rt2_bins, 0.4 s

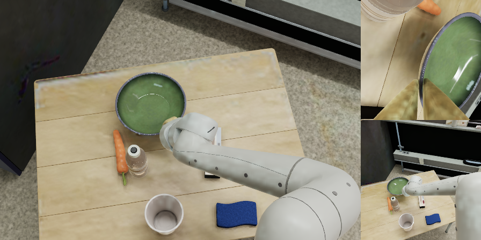R 636 121 98, 42 33 -85, 66 53 53, 8. Camera 150 13 1317, 39 5 -92, 14 -99 0

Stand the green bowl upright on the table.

0 113 111 110 128 129 122 255
